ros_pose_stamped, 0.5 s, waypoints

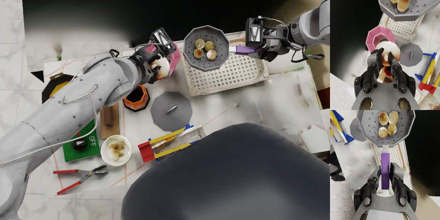R 387 -359 197, 30 50 -81, 86 -51 0, 24. L 476 -94 177, 23 -56 -80, -97 -17 -16, 12. Camera 181 19 1011, 19 -9 -98, -44 -90 0
right_pose: {position: {x: 0.3867, y: -0.3591, z: 0.1968}, orientation: {x: -0.828, y: -0.469, z: -0.266, w: 0.153}}
right_gripper: {position: 0.0239}
left_pose: {position: {x: 0.4759, y: -0.0942, z: 0.1773}, orientation: {x: 0.708, y: -0.630, z: 0.286, w: 0.140}}
left_gripper: {position: 0.0122}

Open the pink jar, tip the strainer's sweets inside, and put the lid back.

right_pose: {position: {x: 0.3869, y: -0.3591, z: 0.1967}, orientation: {x: -0.829, y: -0.468, z: -0.266, w: 0.153}}
right_gripper: {position: 0.0000}
left_pose: {position: {x: 0.4483, y: -0.0581, z: 0.1775}, orientation: {x: 0.648, y: -0.696, z: 0.267, w: 0.158}}
left_gripper: {position: 0.0000}
